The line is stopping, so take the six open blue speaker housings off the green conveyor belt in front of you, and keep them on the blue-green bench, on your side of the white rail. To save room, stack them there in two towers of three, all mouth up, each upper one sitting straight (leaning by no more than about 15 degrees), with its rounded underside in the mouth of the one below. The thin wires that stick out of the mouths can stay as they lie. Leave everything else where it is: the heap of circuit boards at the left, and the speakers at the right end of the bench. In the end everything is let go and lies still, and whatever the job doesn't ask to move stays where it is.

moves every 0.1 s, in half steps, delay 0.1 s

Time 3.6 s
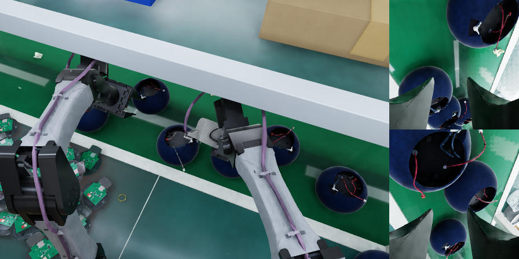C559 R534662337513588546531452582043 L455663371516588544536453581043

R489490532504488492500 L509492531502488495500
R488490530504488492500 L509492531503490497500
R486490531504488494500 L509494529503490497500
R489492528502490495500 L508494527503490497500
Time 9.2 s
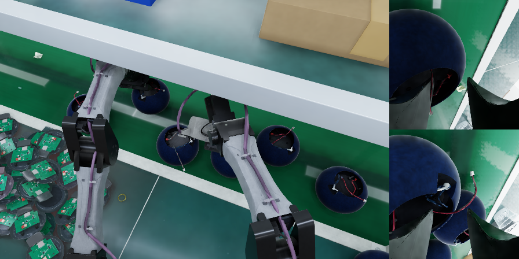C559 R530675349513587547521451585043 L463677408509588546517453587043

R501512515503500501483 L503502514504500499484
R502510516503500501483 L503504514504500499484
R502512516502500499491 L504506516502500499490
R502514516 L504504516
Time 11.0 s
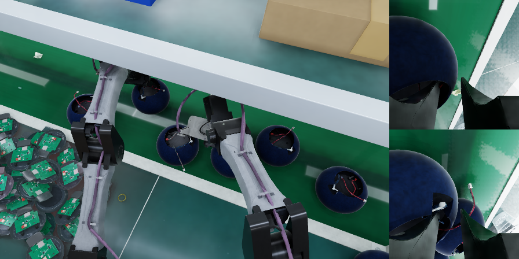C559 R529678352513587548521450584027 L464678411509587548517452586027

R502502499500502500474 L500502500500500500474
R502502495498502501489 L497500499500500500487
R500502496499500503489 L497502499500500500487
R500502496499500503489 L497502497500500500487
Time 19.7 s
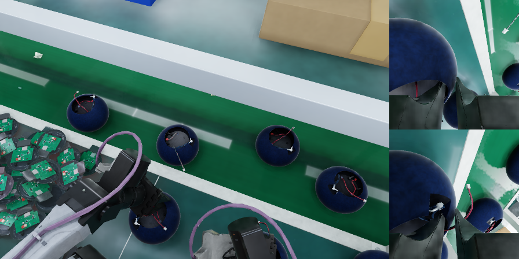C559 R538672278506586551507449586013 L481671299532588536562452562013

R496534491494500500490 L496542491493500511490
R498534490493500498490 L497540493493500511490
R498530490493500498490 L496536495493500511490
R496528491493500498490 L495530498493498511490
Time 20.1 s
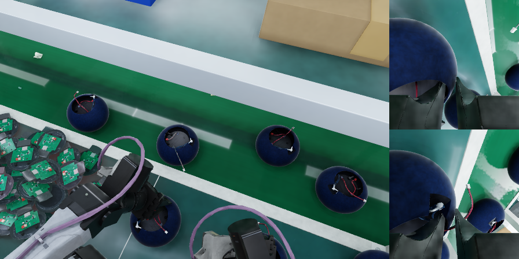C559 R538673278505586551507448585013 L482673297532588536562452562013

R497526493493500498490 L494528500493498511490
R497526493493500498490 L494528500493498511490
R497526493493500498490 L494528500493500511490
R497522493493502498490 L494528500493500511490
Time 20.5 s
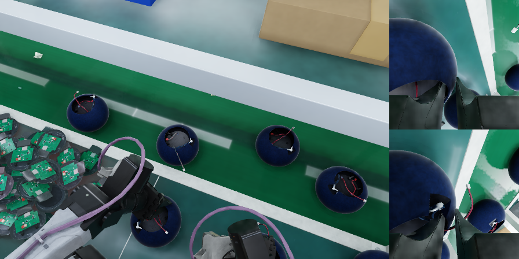C559 R538674277505586551506449586013 L482673297532588537562452562013

R499516496494502500490 L494526500493500509490
R499510498 L496518500494500507490
R499504498 L497508499
hold
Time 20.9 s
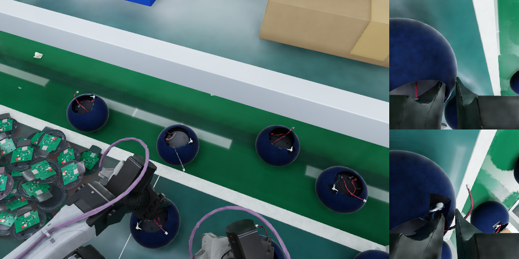C559 R538676277506587549507451587013 L481676297528590534563456564013

hold
hold
R501500502500500500514 L501500502500500500514
R501496502500500500507 L501496504
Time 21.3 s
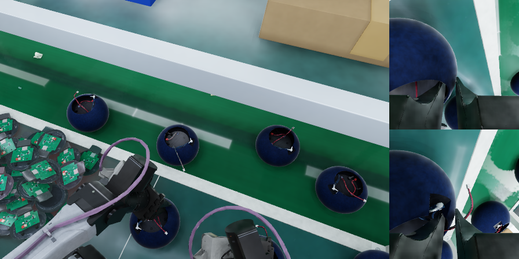C559 R538676277506587549507451587014 L481676297528590534563456564014

R500494504500500500523 L503494503500500500516
R500492506500498500516 L504494505500500500505
R499476498500498500514 L503486503500500500511
R496458491500498500505 L501478502500500500509
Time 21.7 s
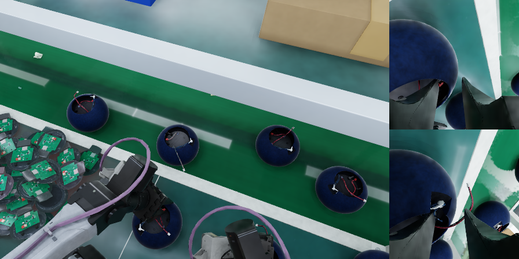C559 R538676276507588548507452587038 L481676297528590533563457564033

R494420496 L497458499502500499509
R493388503508500504500 L496444495
R500404539511500507500 L498428501
R510434567511500507500 L500418506507500495500
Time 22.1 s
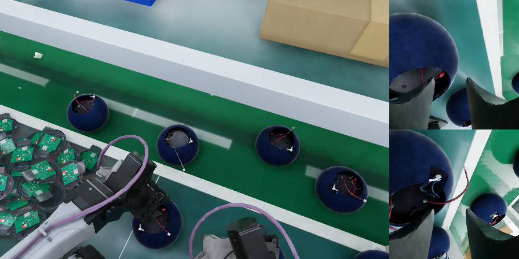C559 R538664276507588548507452587040 L480670296526591532564459565041

R519462574 L501420508505500496500
R519478578 L504442528505498496500
R516488584499492503500 L509462548505496496500
R516486588501492504500 L508478561
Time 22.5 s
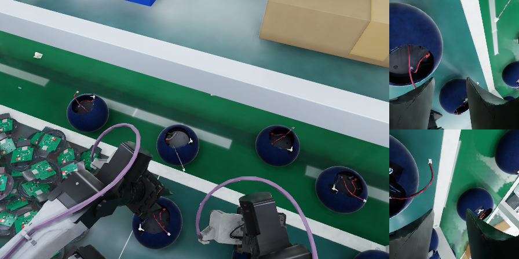C559 R543661288509587548510451587040 L481661299527590535562456565041

R510490567501490504500 L508484548501498497500
R510488567503490503500 L508484550502498495500
R514486576503492503500 L509486559502496495500
R519488589503494503500 L512488572502496495500
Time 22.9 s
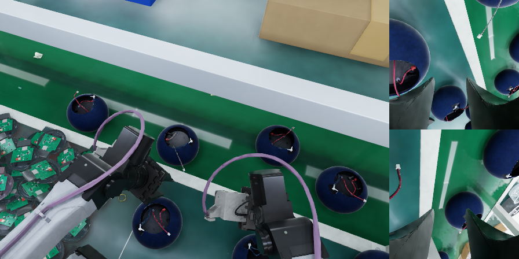C559 R546661299509587548509451587040 L482661309526590535560456567041

R513492568501494504500 L510490554
R515490567501492504500 L510490554502498495500
R516488577504492505500 L510488560502496493500
R521488590504494505500 L512490572504494492500
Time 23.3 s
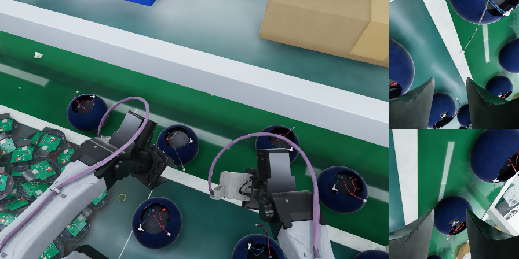C559 R550661311509587548510451587040 L484661318526589537557455569041

R515492569503494503500 L510490554502496495500
R515492569503494503500 L508490555502498495500
R518490577503494503500 L509488563502496495500
R524490591504494505500 L511490575502494495500
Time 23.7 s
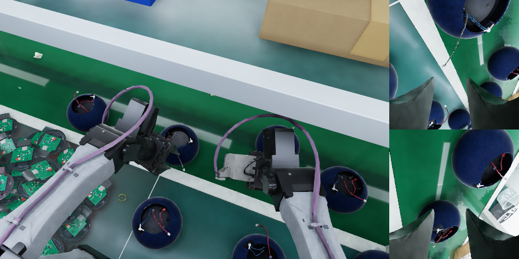C559 R553661322509587549510451586040 L485662328526589538554454570041

R517494568501494504500 L508492555500496496500
R516496566501494504500 L507492557502496495500
R517494568501494504500 L507490564502494493500
R522496575501496504500 L509492569502494493500
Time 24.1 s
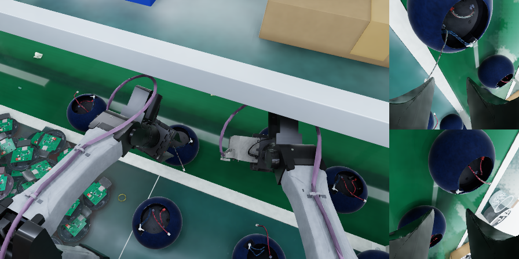C559 R557661334508586550510450586040 L487662337525589539552454572041

R521500562500496504500 L507494559502494495500
R516500554500494504500 L506492549502496495500
R512498544500494504500 L505490541502496495500
R510496539501494504500 L501490538502496495500
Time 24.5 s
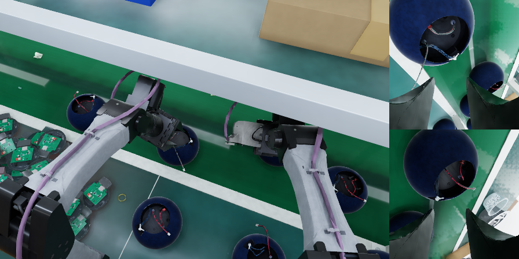C559 R560661343508587549510450586040 L488663344525588540550453572041

R508498533 L501492532500496496500
R508500527 L500492528500496496500
R509500524 L501492525500496496500
R508500522 L501492525500496496500
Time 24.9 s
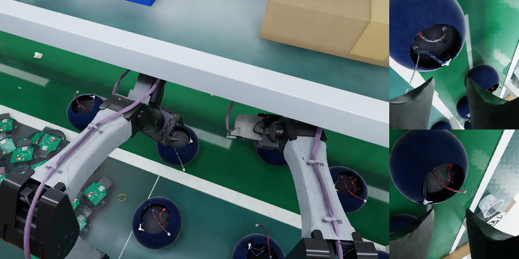C559 R561661347508586550510450586040 L489663347525588540550453573041

R508500522 L499492526500496494500
R508502521 L499492526500494494500
R506502517 L500492522500496496500
R506502511 L500490517500496496500
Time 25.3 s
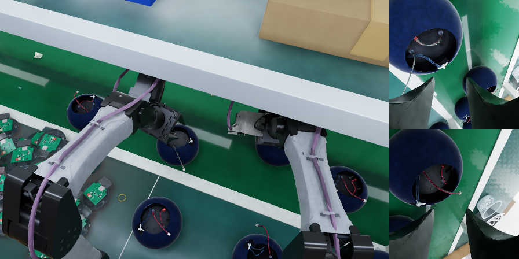C559 R561661350508586550510449586040 L489663349525588541549452573041

R503502507 L499490515
R502500506 L499492513
R502500506 L498494511
R502500506 L498494511
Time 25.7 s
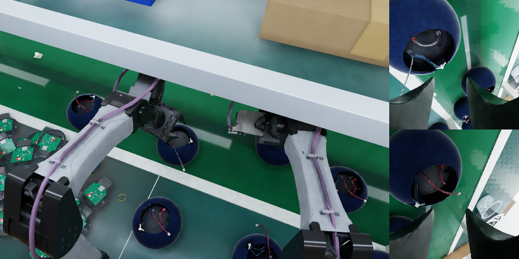C559 R561661350507586550510450586040 L489662350525588541549452573041

R502502506 L499494509
R501504504 L500496506
hold
hold
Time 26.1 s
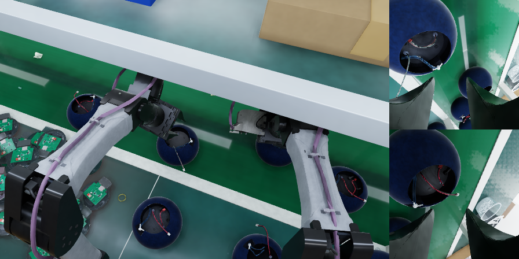C559 R562661350505587550509450586040 L489662351526587541547451574041

hold
hold
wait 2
R506518511 L504518509
R509536524 L509536518
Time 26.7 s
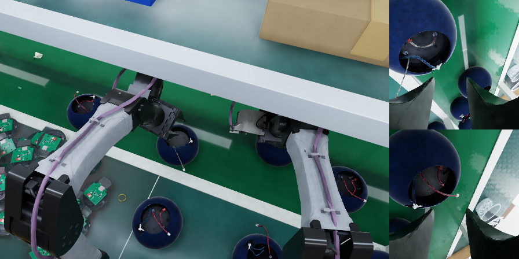C559 R562661351505587550509450586040 L489662351526587542547451573041

R513552536 L512552521
R514554537 L510560515
R511540530 L507556506
R508528527 L506554498495502504500
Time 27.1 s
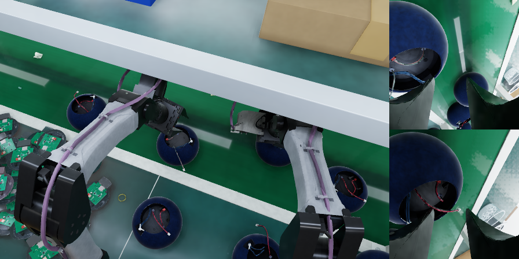C559 R564671356505588548509452587040 L491667357527586544546448572041

R505518526 L504552494495502504500
R505516524 L503552490493502505500
R505516519 L502548489493502505500
R504514516 L503544486493502505500
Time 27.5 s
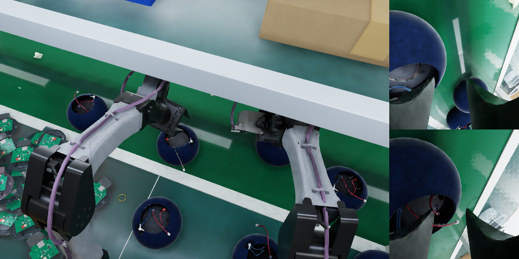C559 R565675359505587548509451587040 L492671360527585545546448572041

R502512516502500499486 L504540488493502505485
R502510516502500499486 L504540488493502505485
R502512516502500499491 L505540490493502505491
R501512515 L507536491495502504500
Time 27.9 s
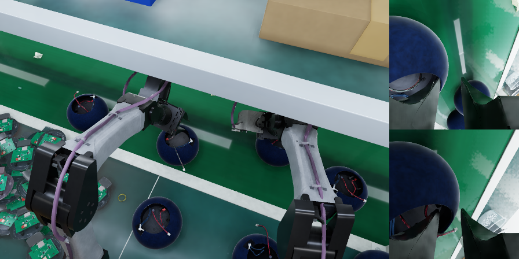C559 R566677361505587549509451587027 L493674361527586544546449572027

R500508511 L505530490495502504500
R500502506 L504526488
R500502504 L503520486
R500502504 L503520486
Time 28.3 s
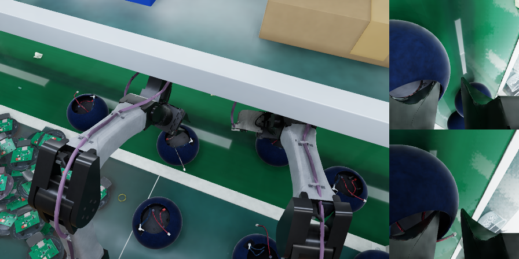C559 R566678362505587549509451587027 L493676361527586543546449573027

R500502504 L501518487
R500502504 L501520487
R500502504 L500518487
L500516489
L501510491
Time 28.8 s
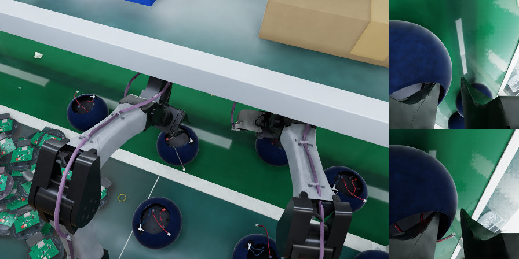C559 R566677362505587549509451586027 L493677360527587542546450573027

L502506495
L503502497
hold
hold
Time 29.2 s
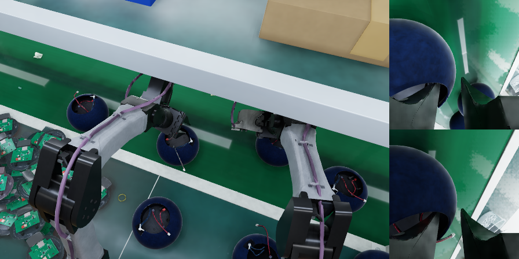C559 R566677362506587549509450586027 L493678360527587542547451573027

hold
hold
R500502500500500500474 L498500501500500500473
R500502500500500500474 L497502499500500500473
R499500498500500500486 L500500500500500500488
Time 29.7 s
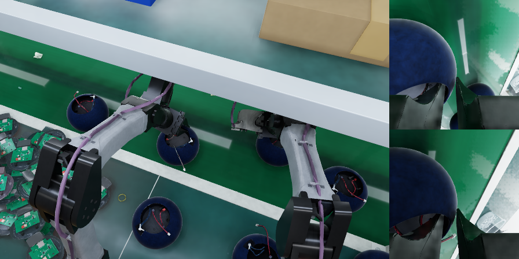C559 R566678363505587550509450586014 L493678360526587542547451573014

R501500497499502498487 L497500499500500500488
R501500497499502498487 L498500501500500500488
R501500497500500500487
R501468497 L499468498
R499436496 L499436498
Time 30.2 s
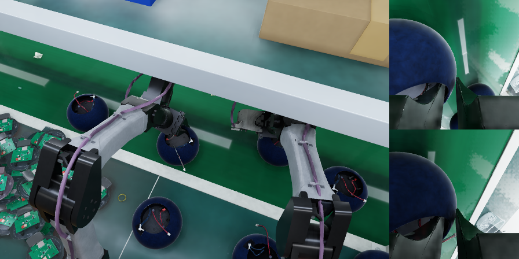C559 R565678362505587549509451587014 L493678360526587542547451573014

R500402500 L500402504
R502372516512500498490 L505374513509500495490
R503390520516500498490 L514380531518500491490
R502428516515502499490 L513406529520500490490
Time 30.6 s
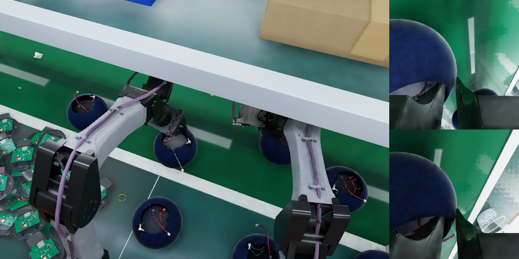C559 R565666362505588547509453588014 L492670357523590536548457577014

R500466506508500499490 L509432518516500492490
R501482502 L507442512512500493490
R501478502 L507442512512500493490
R501476502 L507440512514500492490
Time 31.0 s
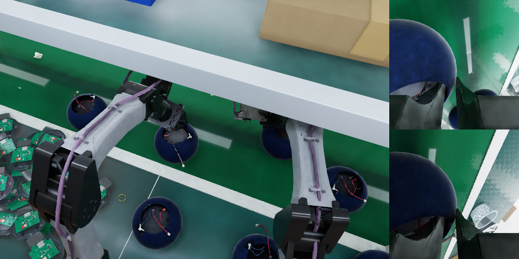C559 R565665362505588547509452587014 L492669358523590536548457576014

R501476502 L509444512514500492490
R501476502 L505454509511500494490
R501478502 L505464507509500495490
R501478502 L503478503
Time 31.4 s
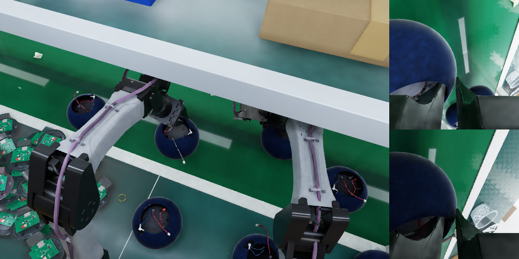C559 R565665362505588547509452587014 L493663360525588541547452574014

R501478502 L501494497
R500478500
R500480500
R500480500
